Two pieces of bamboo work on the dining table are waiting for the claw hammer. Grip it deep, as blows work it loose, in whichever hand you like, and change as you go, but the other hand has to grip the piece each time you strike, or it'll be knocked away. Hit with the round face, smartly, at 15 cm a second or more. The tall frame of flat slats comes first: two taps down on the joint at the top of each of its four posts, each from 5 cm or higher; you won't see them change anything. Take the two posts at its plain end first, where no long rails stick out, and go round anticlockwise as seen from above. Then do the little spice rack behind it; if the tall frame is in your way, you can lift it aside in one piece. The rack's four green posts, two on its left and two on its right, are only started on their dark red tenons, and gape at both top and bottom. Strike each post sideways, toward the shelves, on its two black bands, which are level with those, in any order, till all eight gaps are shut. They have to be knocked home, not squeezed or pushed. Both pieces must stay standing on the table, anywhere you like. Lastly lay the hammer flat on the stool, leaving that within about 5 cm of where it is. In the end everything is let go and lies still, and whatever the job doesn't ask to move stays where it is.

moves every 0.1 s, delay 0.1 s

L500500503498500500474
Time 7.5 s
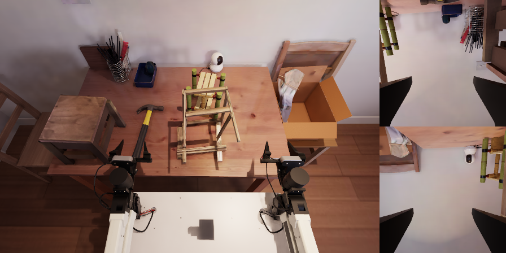C558 R587692352501507600400496501088 L438686355505505600400493505088

L501499505496501500474
L502496512495502500485
L502495518493502500500
L502497527491503500500
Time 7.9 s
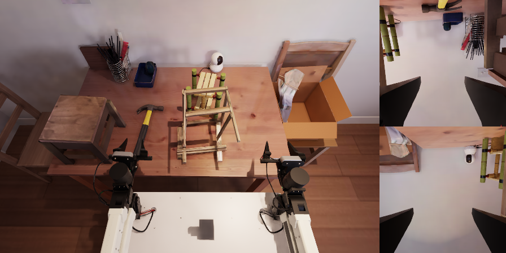C558 R587692352501507600400496501088 L439687358506514599400493507063

L502499532491503500500
L502506536491504500500
L502511538491504500500
L501520541490503500500
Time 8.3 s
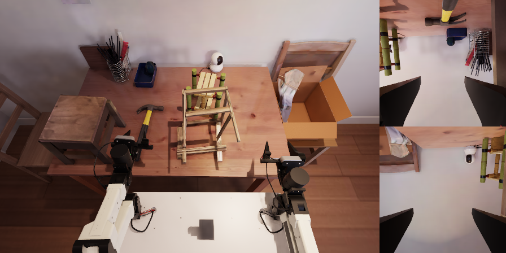C558 R587692352501507600400496501088 L439691370509531595401495511063

L500525542490503499500
L498534541491503499500
L497539540492504499500
L495541536495503499500
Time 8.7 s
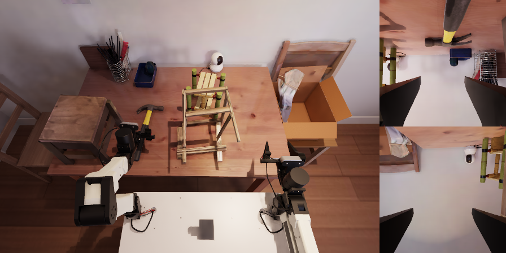C558 R587692352501507600400496501088 L439705385512546588401499514063

L492541533498502500500
L492530525
L493518518
L497505510503501500500
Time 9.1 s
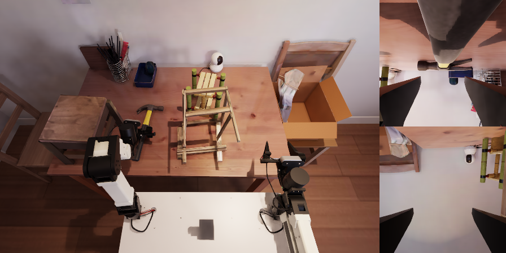C558 R587692352501507600400496501088 L436720395514551585401501515063

L499501504
hold
hold
hold
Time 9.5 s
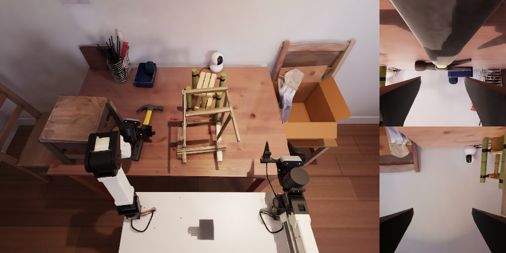C558 R587692352501507600400496501088 L436721397514550586401501516063

hold
hold
L500506500
L500511500
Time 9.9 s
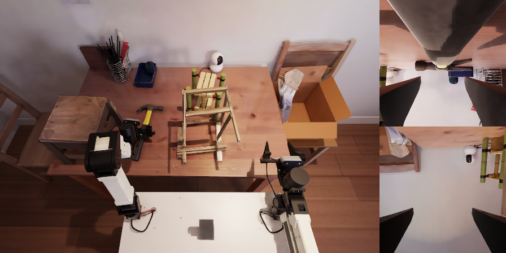C558 R587692352501507600400496501088 L436721397514549586401501516063

L500517500
L500520500
L500518500
L500513501
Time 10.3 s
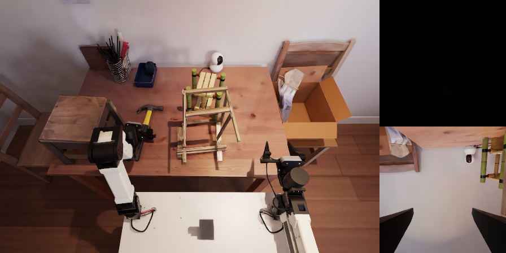C558 R587692352501507600400496501088 L436728397515550585401501516063

L500506502502500501460
L500501501501500500460
L500502499499500500460
L500503498499500500468
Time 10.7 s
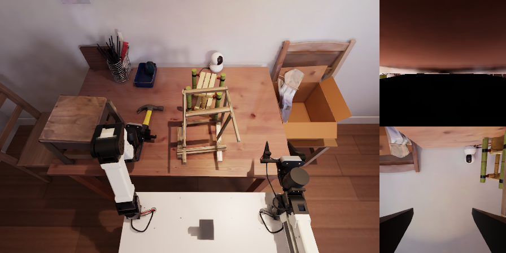C558 R587692352501507600400496501088 L436730398515548587401500517032

L499503498499499500468
L499503498499499500468
L499503498
L500503498
L500502499
L500502499
L500502499
L500502499
L500502499
L500502499
L500502499
L500502499
L499502499
L499502499
L500502499
R498489500500499503482 L501493499
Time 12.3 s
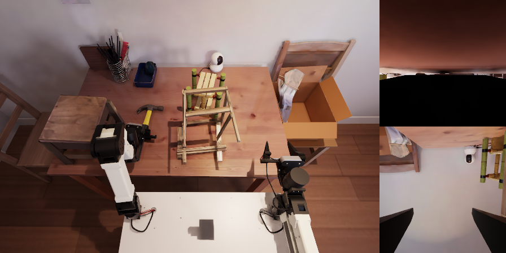C558 R587692352501507600400496501088 L436730398515548587401500517032

R496477500501499507482 L502484499
R492460502500498514490 L503468501500501501490
R489450503498497520500 L505453506503502502490
R487441506497496524500 L509436516509506507490
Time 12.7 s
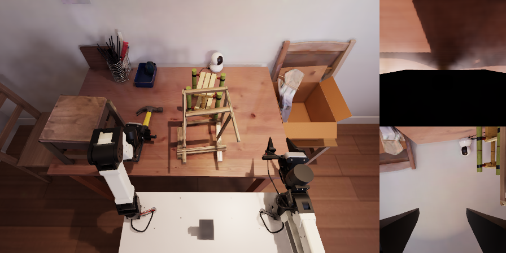C558 R584680352497506600401485498071 L437727395513555583401501515032

R485439509495496527500 L513419527516509511490
R482440513494496529500 L517400533523512514490
R480442516494496529500 L518389533526513516490
R477446522493496530500 L518389524526512516490
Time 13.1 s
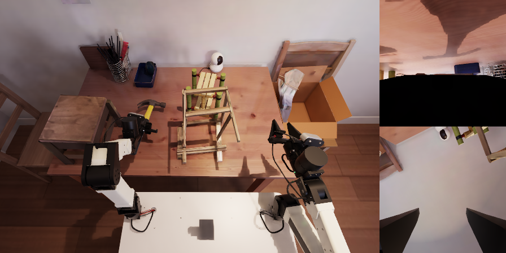C558 R578654356488507599412453493071 L441710398513555582404488524032

R473448526493496530500 L518392515524511516490
R466454531493496531500 L520393507524512517490
R462459534493497531500 L523391502525513517490
R454469536493497531500 L530390498527514519490
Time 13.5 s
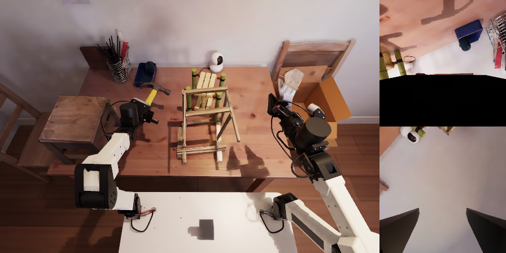C558 R566633367478507597436423492071 L447684399515548587413465534032

R449475535494497531500 L535390494529515521490
R443484531495497530500 L542395492530517523490
R440489528496497529500 L548399491531518524490
R441494521496497527500 L555406492533518525490
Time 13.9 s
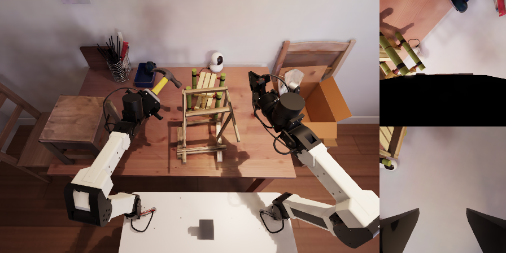C558 R545624379470505595469405495071 L460661396521538590436436542032

R443497516496498525500 L559411492534518525490
R457498509497499519500 L563417491535518523490
R470499506497499514500 L565420490535517522490
R487499504498500507500 L562422486535515518490
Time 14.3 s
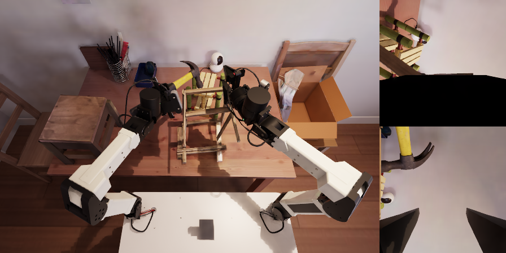C558 R525624385466501594495400500071 L484647393534528590477410537032

R496499502500501503500 L557421482535513513490
R500501502 L540426484531509505490
R499502502 L526430487526506499490
R499502502 L509437492521503493490
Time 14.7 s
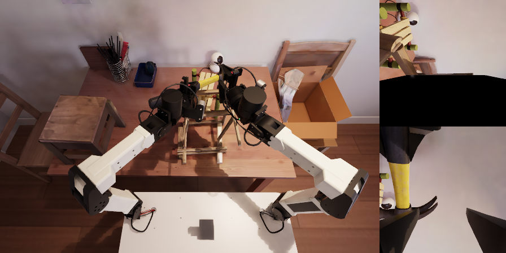C558 R523623385466500594500400500071 L505640387545520587510402517032

R499503502 L500442494517502489490
R499502501 L497445496515501487490
L496446496514501487490
L496445496514501486490
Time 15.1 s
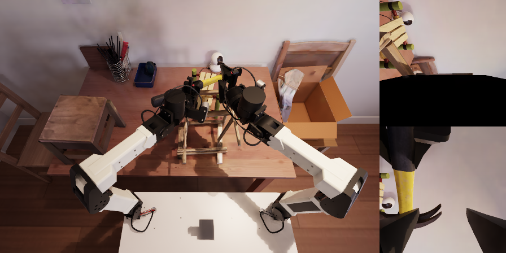C558 R523624386466500594500400500071 L507638387546518587514402513032

L497446495514501486490
L497451495513501487490
L498462496510501490490
L500476498507501493490
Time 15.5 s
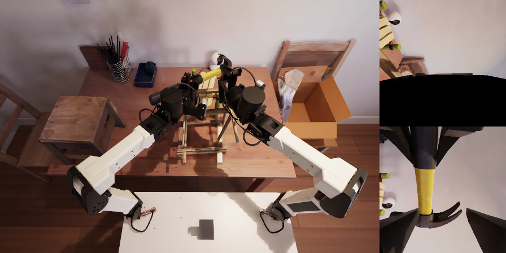C558 R523624386466500594500400500071 L506629386547508588507400505032

L500489500503500496490
L500496500
hold
hold
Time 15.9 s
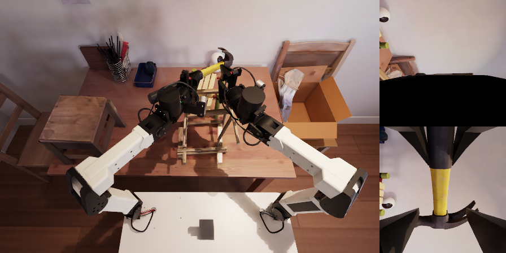C558 R523624386466500594500400500071 L506625386548503588502400502032

hold
hold
hold
hold
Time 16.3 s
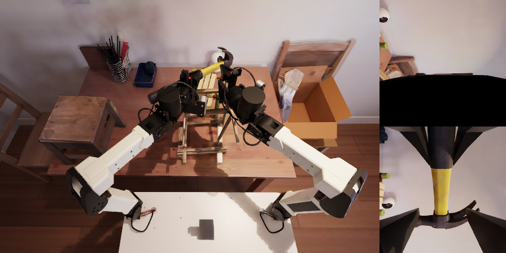C558 R523624386466500594500400500071 L506624386547502588502400501032

hold
L502500495
L504500489
L506500482500501500490
L507500477
L506501479499501500490
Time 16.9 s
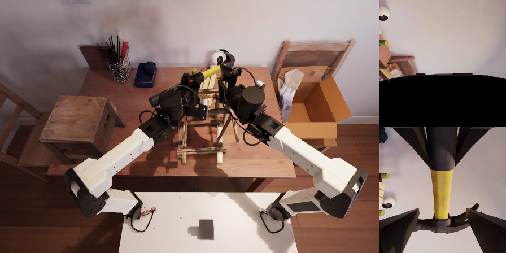C558 R523624386466500594500400500071 L508624381547502588501400501032

L505502483
L501504491
L498505498
R500500500500500500460 L497505501
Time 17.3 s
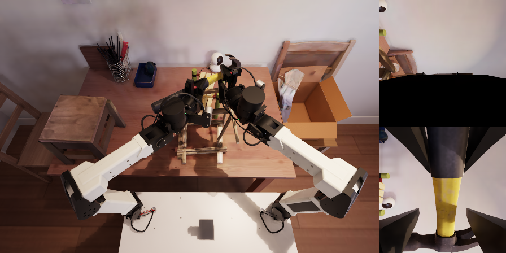C558 R523624386466500594500400500071 L511623375549501587500400501032

R500500500500500500460 L499505500
R500500500500500500460 L500504500
R500500500500500500462 L500504500
R500501500499500500474 L500502499
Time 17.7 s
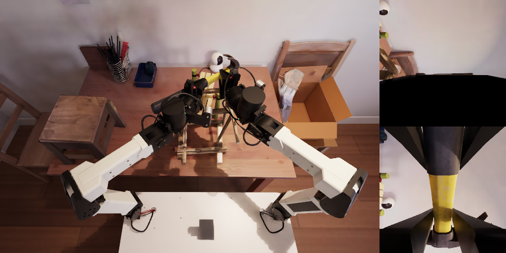C558 R523623386466500594500400500027 L510624375548502588501400501032

R500501500499500500474 L500502499
R500501500500500500474 L500502500
hold
hold
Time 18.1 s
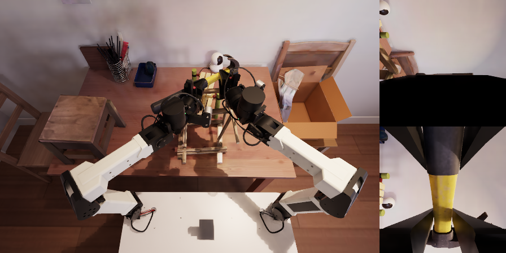C558 R523624386466500594500400500027 L510624375548502588501400502032

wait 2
L500501500500501500522
L500501500500501500522
L500501500500500501518
R501496500 L501506500
R501495500 L501507501
